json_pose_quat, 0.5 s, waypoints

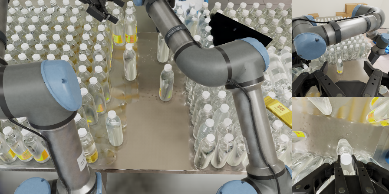R 792 -110 220, 0 0 -100, 97 23 0, 29. L 553 60 469, -15 -83 -53, -99 17 1, 88. Camera -252 -39 1077, 59 1 -80, 2 -100 0
{"right": {"position": [0.792, -0.110, 0.220], "rotation": [0.001, -0.620, -0.785, 0.002], "gripper": 0.029}, "left": {"position": [0.553, 0.060, 0.469], "rotation": [0.372, 0.566, -0.668, 0.308], "gripper": 0.088}}

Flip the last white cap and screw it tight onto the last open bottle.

{"right": {"position": [0.792, -0.110, 0.218], "rotation": [0.001, -0.875, -0.485, 0.003], "gripper": 0.000}, "left": {"rotation": [0.372, 0.566, -0.668, 0.309]}}
